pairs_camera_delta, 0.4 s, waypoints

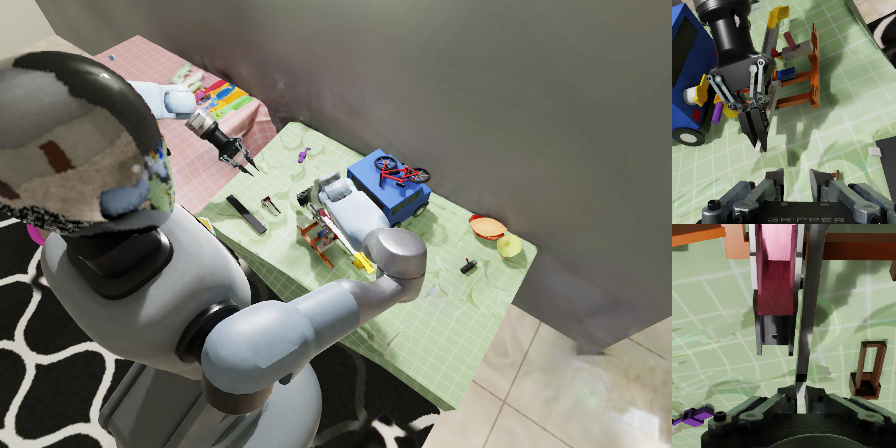R -123 -96 1317, -44 -7 89, -78 52 -35, 8. L -256 -163 1251, 67 64 38, -69 72 0, 21. Camera 1122, 0 -55 -84

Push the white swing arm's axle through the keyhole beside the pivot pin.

R: position x=-2 y=+8 z=+10 rotation rx=-0.4 ry=-0.4 rz=+0.5 grip=-6 | L: position x=-1 y=-1 z=+1 rotation rx=+0.2 ry=-0.1 rz=-0.1 grip=-1
